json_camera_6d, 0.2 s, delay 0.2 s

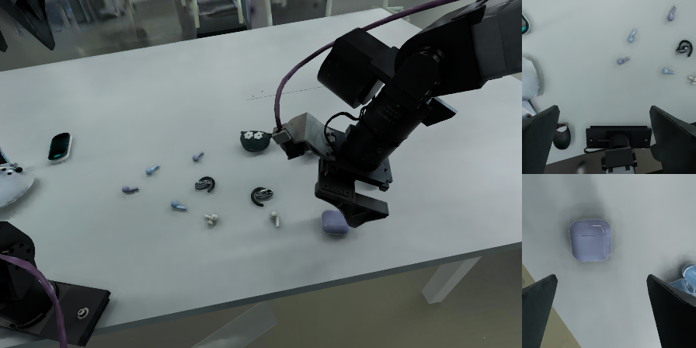R 144 39 454, -27 60 75, 16 -74 65, 87. L -355 -203 419, 19 32 93, 97 6 -22, 87. Camera 427, -10 -71 -70
{"right": {"position": [0.144, 0.039, 0.454], "rotation": [-0.948, -0.302, -0.105, 0.165, -0.743, 0.649], "gripper": 0.087}, "left": {"position": [-0.355, -0.203, 0.419], "rotation": [0.122, -0.945, 0.302, 0.975, 0.057, -0.216], "gripper": 0.087}}

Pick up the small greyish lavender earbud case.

{"right": {"position": [0.139, 0.037, 0.454], "rotation": [-0.944, -0.304, -0.130, 0.149, -0.743, 0.653], "gripper": 0.087}, "left": {"position": [-0.355, -0.203, 0.419], "rotation": [0.122, -0.945, 0.302, 0.975, 0.057, -0.216], "gripper": 0.087}}
